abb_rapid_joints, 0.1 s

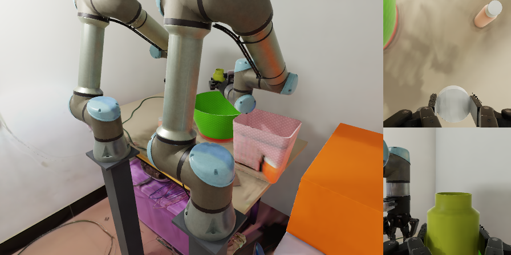R joints 91 -79 120 -41 35 1, 525 98 328, 58 82 0, 82 -58 0, 61. L joints 92 -73 108 -126 -90 -40, 540 409 178, 0 0 -100, -68 74 0, 45. Camera -395 -537 670, 66 58 -48, 66 -75 0
T_ROB_R: MoveAbsJ [90.7,-79.5,120.2,-41.0,35.4,0.5], vmax, fine, tool0;
T_ROB_R: g_MoveTo 60.7;
T_ROB_L: MoveAbsJ [91.8,-73.1,108.1,-125.8,-90.1,-40.3], vmax, fine, tool0;
T_ROB_L: g_MoveTo 45.3;

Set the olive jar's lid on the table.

T_ROB_R: g_MoveTo 20.6;
T_ROB_L: MoveAbsJ [91.8,-68.9,109.7,-131.5,-90.1,-40.3], vmax, fine, tool0;
T_ROB_L: g_MoveTo 5.1;
